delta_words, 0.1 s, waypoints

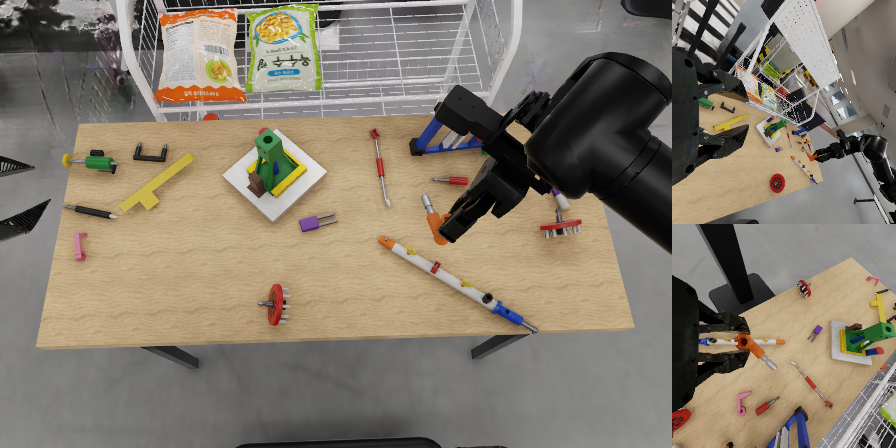R 173 722 297, -34 94 -9, 51 26 82, 27. L -400 603 305, 72 38 58, 39 46 -79, 44. Camera 846, 0 92 38, 100 0 0

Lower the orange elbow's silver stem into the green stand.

R left 30 up 8 near 11 tipnear 8 cw 11 tipleft 4 close 26 L right 0 tipaway 0 open 1
